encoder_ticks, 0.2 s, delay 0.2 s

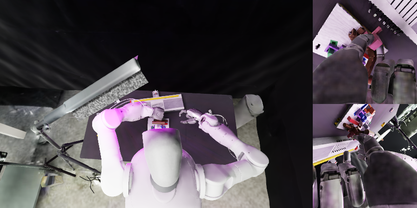R joints 56 -67 16 103 -81 3 4, 409 -141 126, -10 64 -76, -99 -13 3, 36, tips -47 -73 199, -45 -119 200, -26 -79 97, -5 -80 91, 14 -85 82. L joints 105 -18 -50 78 -129 -31 14, 450 25 53, 31 -4 -95, 1 -100 4, 14, tips -39 90 190, -39 113 191, -22 83 95, -3 85 90, 15 90 78. Camera 7 29 1301, 40 1 -91, 1 -100 -1
2683,1283,2227,3214,1131,2078,2095,36,-47,-73,199,-45,-119,200,-26,-79,97,-5,-80,91,14,-85,82,3238,1840,1480,2936,577,1701,2203,14,-39,90,190,-39,113,191,-22,83,95,-3,85,90,15,90,78

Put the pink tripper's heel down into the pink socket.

2683,1283,2227,3214,1131,2078,2095,38,-46,-74,199,-45,-119,199,-26,-79,97,-5,-80,91,14,-85,82,3235,1841,1480,2932,576,1697,2202,33,-39,90,190,-39,113,191,-22,83,95,-3,85,90,15,90,78
